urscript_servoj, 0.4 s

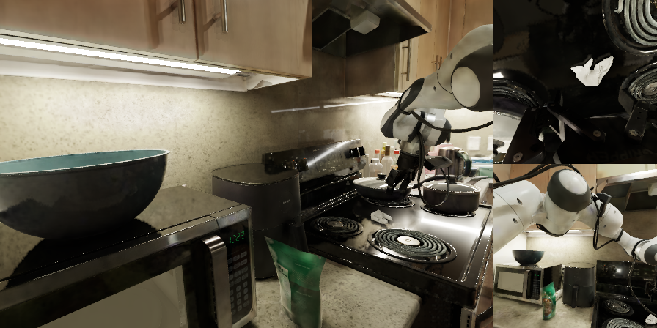R joints -25 41 -26 -81 38 129 -59, 585 -517 115, 30 -2 -95, 9 100 1, 89. Camera 161 471 395, 81 -57 -15, -58 -81 -5
servoj([-0.4393, 0.7212, -0.4465, -1.4187, 0.6689, 2.2464, -1.0231])
rq_move(1)

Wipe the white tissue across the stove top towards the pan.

servoj([-0.4415, 0.7314, -0.4463, -1.4061, 0.6708, 2.2494, -1.0239])
